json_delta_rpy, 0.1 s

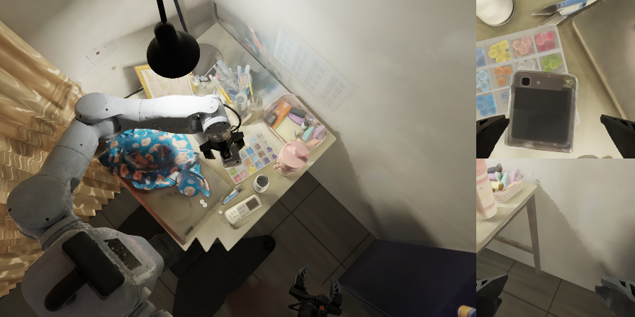R 366 -410 169, 76 30 -57, 39 -92 4, 79. L 431 74 80, -8 -23 -97, -91 42 -2, 79. Camera 304 -122 1172, 13 14 -98, 72 -69 0

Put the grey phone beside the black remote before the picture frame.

{"left": {"position": {"x": 2.0, "y": -0.9, "z": -1.7}, "rotation": {"roll": 0.1, "pitch": 0.4, "yaw": -0.6}}}
